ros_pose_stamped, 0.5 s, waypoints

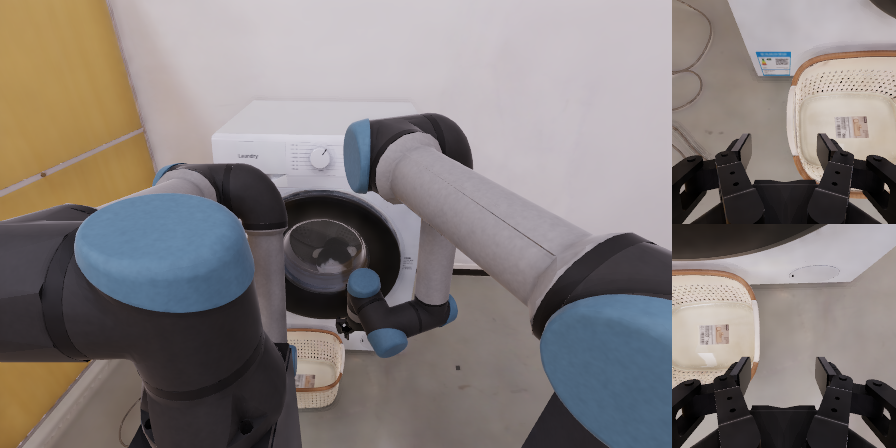R 451 73 319, 27 0 -96, -3 -100 -1, 56. L 444 418 272, 44 2 -90, 0 -100 -2, 58. Camera -211 109 1114, 85 4 -52, 5 -100 0
right_pose: {position: {x: 0.4507, y: 0.0727, z: 0.3187}, orientation: {x: -0.991, y: 0.015, z: -0.134, w: 0.003}}
right_gripper: {position: 0.0560}
left_pose: {position: {x: 0.4442, y: 0.4178, z: 0.2716}, orientation: {x: -0.974, y: 0.000, z: -0.227, w: 0.010}}
left_gripper: {position: 0.0578}

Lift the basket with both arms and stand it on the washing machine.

right_pose: {position: {x: 0.4827, y: 0.1209, z: 0.2182}, orientation: {x: -0.990, y: -0.004, z: -0.140, w: 0.000}}
right_gripper: {position: 0.0559}
left_pose: {position: {x: 0.4662, y: 0.4211, z: 0.2187}, orientation: {x: -0.974, y: -0.001, z: -0.226, w: 0.008}}
